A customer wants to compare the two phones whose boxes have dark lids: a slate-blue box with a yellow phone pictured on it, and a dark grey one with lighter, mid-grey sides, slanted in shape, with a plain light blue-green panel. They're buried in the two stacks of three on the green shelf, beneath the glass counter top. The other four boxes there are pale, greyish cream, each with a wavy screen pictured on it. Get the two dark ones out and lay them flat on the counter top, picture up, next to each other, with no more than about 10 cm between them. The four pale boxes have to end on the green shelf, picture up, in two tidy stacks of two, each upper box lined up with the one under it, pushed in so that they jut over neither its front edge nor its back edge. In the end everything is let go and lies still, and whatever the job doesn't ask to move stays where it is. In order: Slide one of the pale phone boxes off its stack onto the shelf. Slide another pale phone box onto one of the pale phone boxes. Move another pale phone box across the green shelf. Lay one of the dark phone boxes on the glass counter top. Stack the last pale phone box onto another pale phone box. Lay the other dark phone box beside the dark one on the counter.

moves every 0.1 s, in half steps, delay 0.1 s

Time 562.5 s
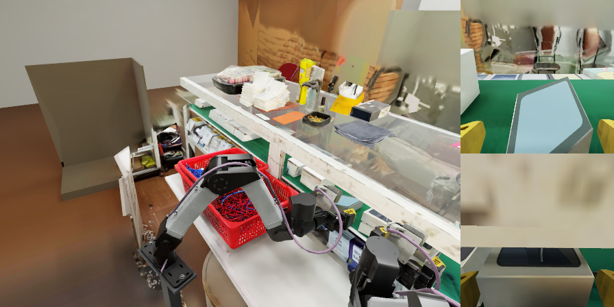C530 R609622353587499550550497413085 L590639409584497555555500416083

R505494510 L512504495
R504496508 L512504495
R503496505 L512504495
L511506496
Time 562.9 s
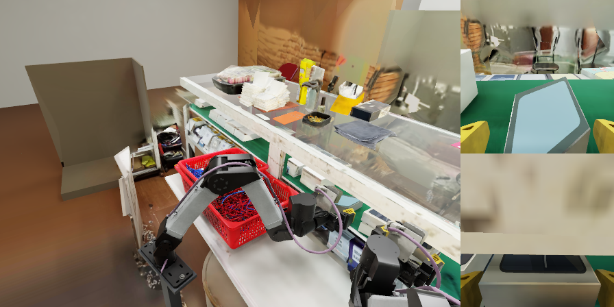C530 R610621354586499550550498414081 L591639409584497554554500416078

R500500500500500500460 L508506496502502501487
R500500500500500500460 L504506498500502500487
R499500502500500500460 L500502500500500500493
R500500500500500500460
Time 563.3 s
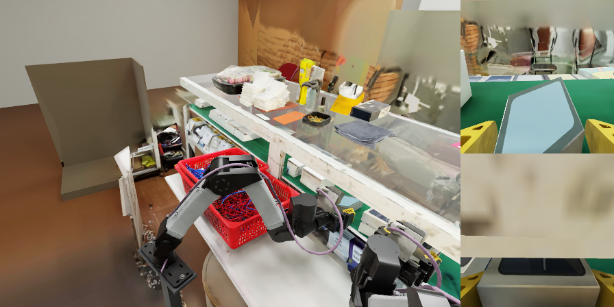C530 R610621354586498550550498414070 L592639408585496552552501415066

R500500500500500500460
hold
L499502502500500500460
L499502502500500500460
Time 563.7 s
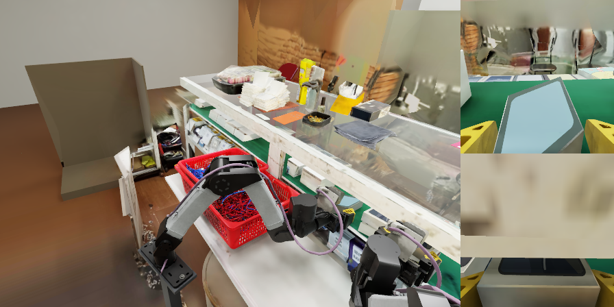C530 R610621354586498550550498414070 L592639408585496552552501415060

L500502500500500500460
L500502500500500500460
L499502502500500500460
hold
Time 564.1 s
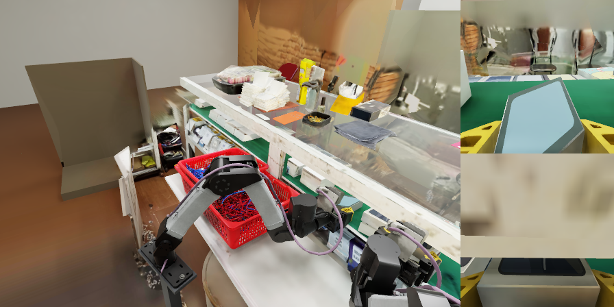C530 R610621354586498550550498414070 L592639408585496552552501415054

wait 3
L479460488501500490490
L457420474501500480490
L436410461500502479490
L424398454500502479490
L425388447499502473490
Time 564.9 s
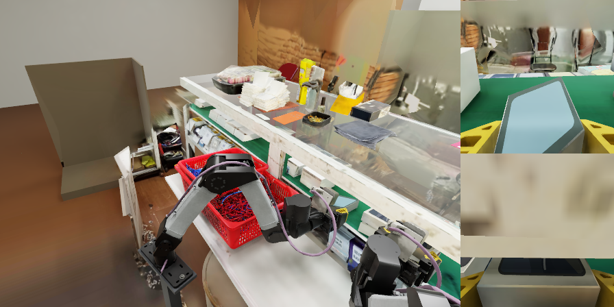C530 R610621354586498550550498414070 L586639407585497552552501415054

L425384440498504475490
L424382438496504473490
L427382444495502472490
L427380446494500474490
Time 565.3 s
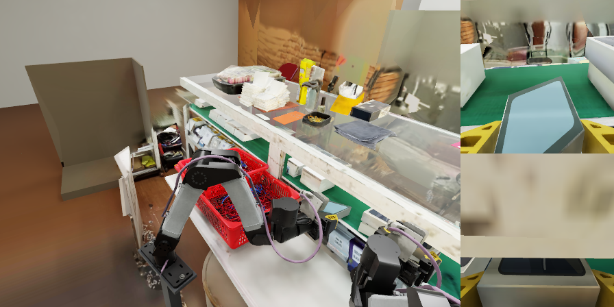C530 R610621354586498550550498414070 L575637397587501549549504413054

L427388446492498475490
L428396449491498477490
L438364450489498475490
L449334452488498474490
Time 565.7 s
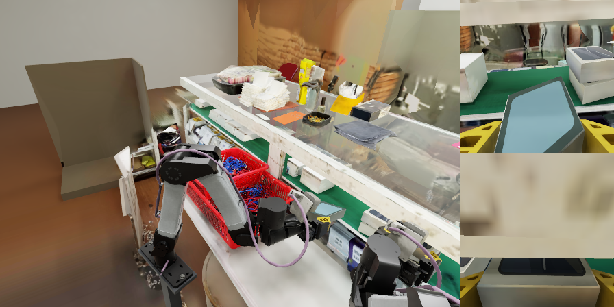C530 R610621354586498550550498414070 L566630388589501546546504411054

L462350471488496474490
L477330481486494473490
L489322485488494477490
L491350489490496481490
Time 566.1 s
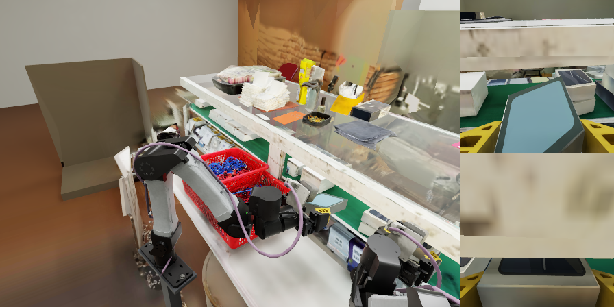C530 R610621354586498550550498414070 L563615382589499546546501411054

L485334487490498478490
L482328485488498480490
L483356489490498481490
L500352494490498481490
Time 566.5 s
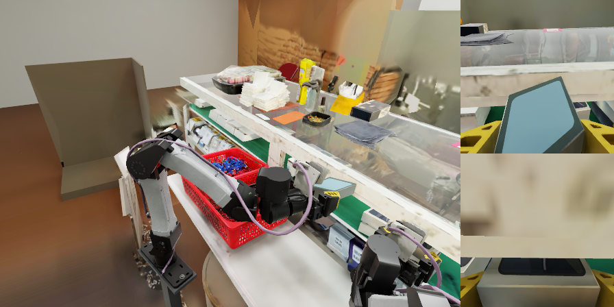C530 R610621354586498550550498414070 L565600380588500547547501412054

L513358503492496485490
L537372515493496486490
L555392525493498484490
L557428535494498485490
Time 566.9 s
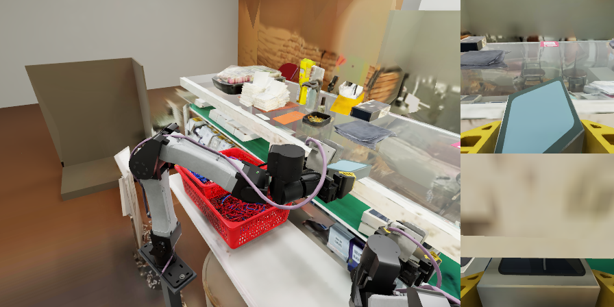C530 R610621354586498550550498414070 L571586380588500548548500412054

L562450534495500488490
L565446529494504485490
L563428525494506479490
L562416526494504474490
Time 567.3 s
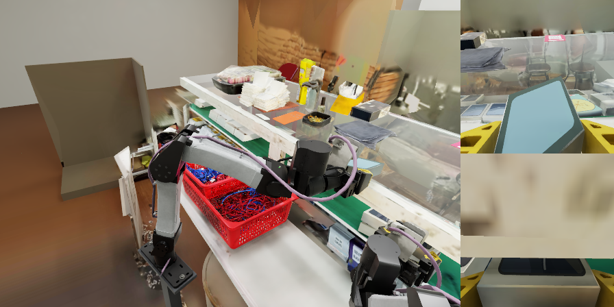C530 R610621354586498550550498414070 L584590387586505550550504414054

L560410528493504471490
L560410528493504471490
L559418529494504474490
L559426529495504475490
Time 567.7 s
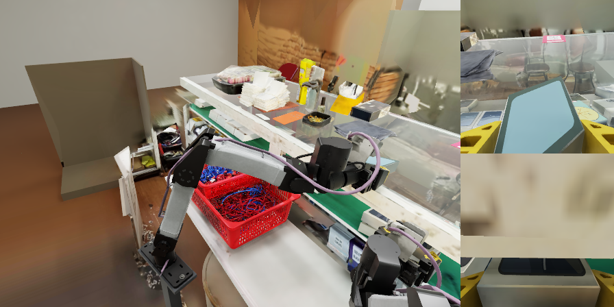C530 R610621354586498550550498414070 L597591392587506550549504413054

L550428524495502475490
L537436518495502475490
L522444511497504476490
L509448505497504476490
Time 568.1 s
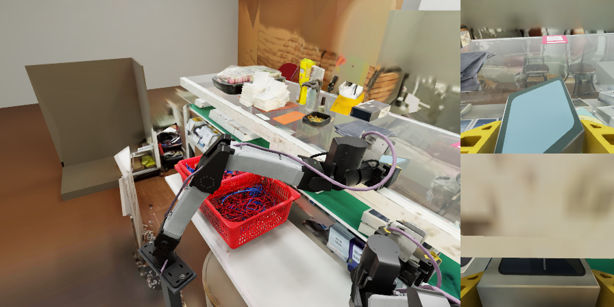C530 R610621354586498550550498414070 L607593397587505549549503413054

L503458500499502483490
L500468500499500489490
L498474499499500492490
L498480499500500494490
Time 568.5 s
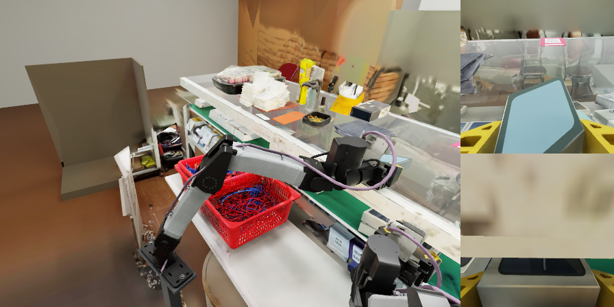C530 R610621354586498550550498414070 L609593398588504548548501412054

L500486497500500497490
L500492497
L500498497500500500490
L500504497500500503490
L500504497
L500504497
L500502497
L500502497
L500504497
L500504497
hold
L500502497
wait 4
